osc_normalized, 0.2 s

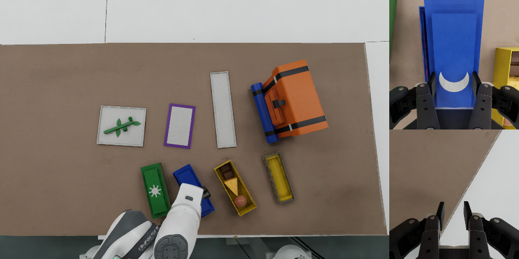R 376 -671 162, 8 -12 -99, 47 -87 14, 32. L 318 0 82, 17 -12 -98, 46 -87 19, 50. Camera 450 -11 870, 12 1 -99, -1 -100 -1

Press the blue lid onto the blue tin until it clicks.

[0.000, 0.000, 0.000, 0.000, 0.000, 0.000, 0.27, -0.025, -0.012, -0.007, -0.004, 0.006, -0.001, 0.77]
